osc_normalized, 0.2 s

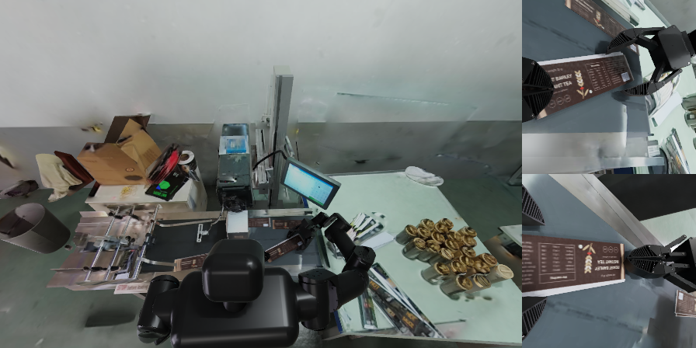R 352 -260 14, -34 69 -64, 90 43 -2, 73. L 290 -121 22, 31 -79 -53, -94 -18 -28, 0. Camera -125 -53 1174, 65 -4 -76, -4 -100 2

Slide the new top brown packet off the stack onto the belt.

[-0.001, -0.001, -0.002, 0.000, 0.000, 0.000, -0.57, -0.004, 0.000, 0.001, 0.000, 0.000, 0.000, 1.00]
